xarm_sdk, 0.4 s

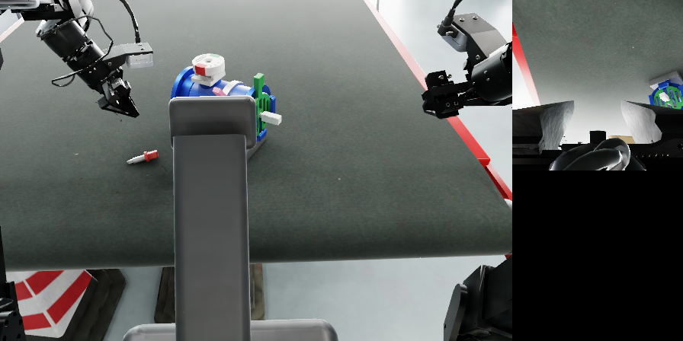R 314 -307 203, 62 16 -76, -26 96 -1, 60. L 466 199 117, 16 -40 -90, 92 39 -1, 32. Camera -163 -18 507, 75 -2 -66, -3 -100 -1
right.set_servo_cartesian([313.7, -306.7, 202.8, -179.4, 40.1, -164.4])
right.set_gripper_position(595)
left.set_servo_cartesian([465.7, 198.9, 117.1, -179.3, 25.2, 113.5])
left.set_gripper_position(314)

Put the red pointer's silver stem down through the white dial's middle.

right.set_servo_cartesian([313.7, -306.7, 202.7, -179.5, 40.1, -164.5])
right.set_gripper_position(596)
left.set_servo_cartesian([451.5, 223.8, 76.5, -177.5, 24.4, 105.3])
left.set_gripper_position(306)
